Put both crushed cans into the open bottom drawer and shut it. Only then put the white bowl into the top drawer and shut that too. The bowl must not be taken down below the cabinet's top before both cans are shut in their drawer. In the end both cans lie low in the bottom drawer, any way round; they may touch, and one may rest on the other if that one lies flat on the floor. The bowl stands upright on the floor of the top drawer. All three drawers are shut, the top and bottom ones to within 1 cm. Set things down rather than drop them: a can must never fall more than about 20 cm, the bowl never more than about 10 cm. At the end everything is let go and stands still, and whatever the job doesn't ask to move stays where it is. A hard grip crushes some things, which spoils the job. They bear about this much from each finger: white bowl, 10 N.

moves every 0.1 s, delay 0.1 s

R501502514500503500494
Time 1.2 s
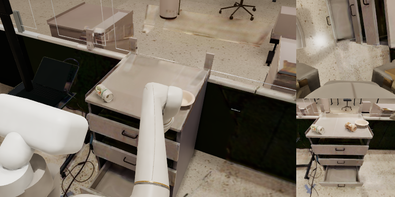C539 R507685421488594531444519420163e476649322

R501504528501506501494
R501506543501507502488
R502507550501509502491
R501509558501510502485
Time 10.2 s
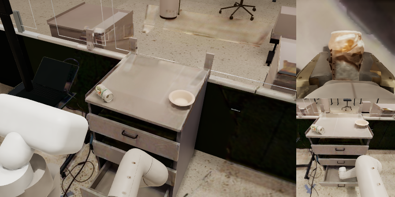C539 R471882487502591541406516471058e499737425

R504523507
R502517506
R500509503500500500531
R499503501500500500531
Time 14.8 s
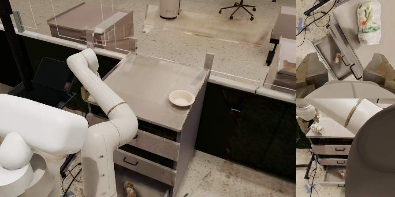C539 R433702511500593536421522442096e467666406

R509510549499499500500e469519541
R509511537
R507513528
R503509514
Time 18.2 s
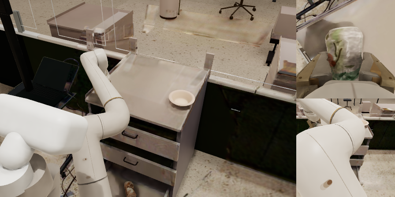C539 R439715536501594535422522442059e452677427

R494469496e482493500
R497481499
R497495500
R497501500
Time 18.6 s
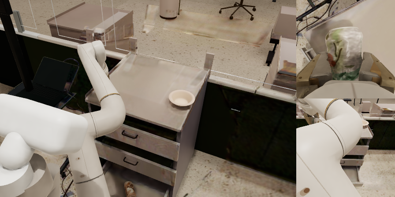C539 R438705535500593536422522442059e448675427

R498501500
R498500500
R498500500
R498500500
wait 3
R494500488
R488499475
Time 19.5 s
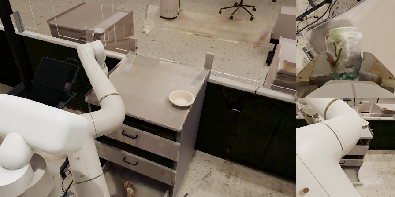C539 R437706534501594535422522442059e448674425

R483494462
R481493457
R478497449e515465449
R476501444e516468448
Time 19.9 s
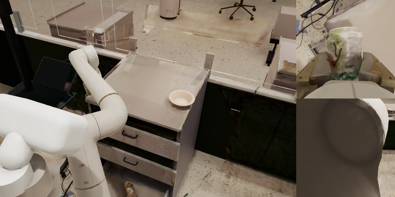C539 R430706519501594535422522442059e454662410

R480515445
R482529450
R493546463
R501555476
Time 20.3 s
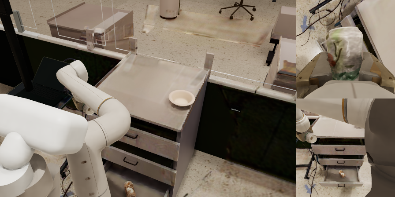C539 R421716499500594535422522441059e460653394

R507562486
R509563492
R511565495
R511566495
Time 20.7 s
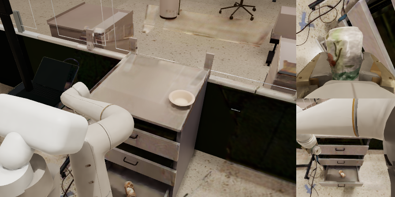C539 R422741494500593536422522441059e463654392

R511567495
R510567495
R510567494
R510567494
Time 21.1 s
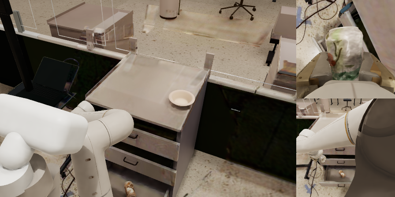C539 R426768493500593536422523442059e462657399

R510567494
R509568494
R509568494e497526534
R511568493e497530535
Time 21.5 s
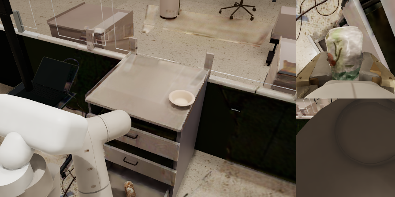C539 R428795492500593537422523442058e459665411

R510569492
R509569492
R511569493
R511568493
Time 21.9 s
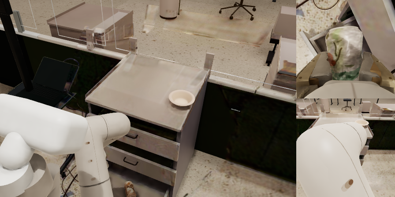C539 R431822491500593537422523441058e457679426

R511568495e511552531
R509568495e518558527
R511569499
R511568503
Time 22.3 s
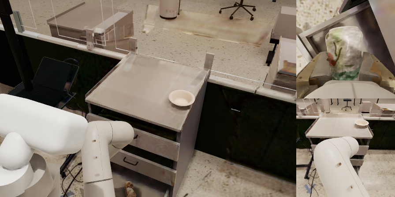C539 R435849491500593536423523441058e459699438

R511564508e514562518
R513561511e515561514
R512554513
R510547513
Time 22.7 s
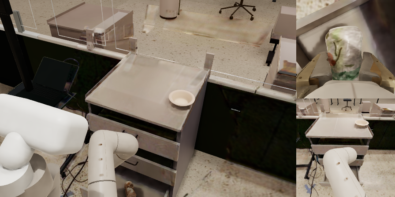C539 R439874496500593536422523441058e462723446

R509537513
R506531511
R504523508e500524503
R503517505e502518501
